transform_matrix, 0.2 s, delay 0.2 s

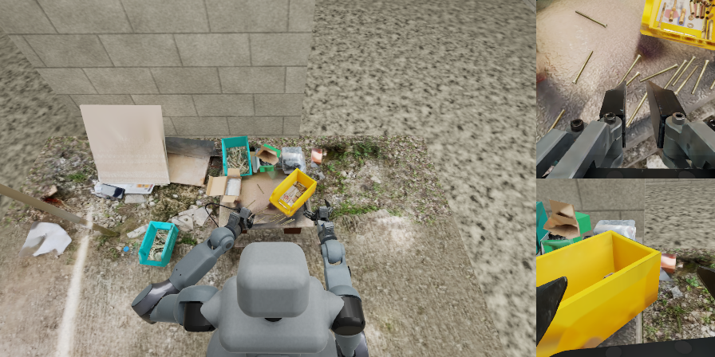R 543 -209 179, 96 15 -25, 16 -99 1, 101. L 488 100 130, 68 -37 -64, -45 -89 4, 16. Camera -112 3 1416, 54 1 -84, 1 -100 -1
right matrix: 0.245 0.157 0.957 0.543 0.053 -0.988 0.148 -0.209 0.968 0.015 -0.251 0.179; gripper: 0.101
left matrix: 0.585 -0.446 0.678 0.488 -0.256 -0.894 -0.367 0.100 0.770 0.041 -0.637 0.130; gripper: 0.016

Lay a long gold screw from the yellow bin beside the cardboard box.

left matrix: 0.661 -0.595 0.458 0.531 -0.441 -0.801 -0.405 0.055 0.608 0.066 -0.791 0.114
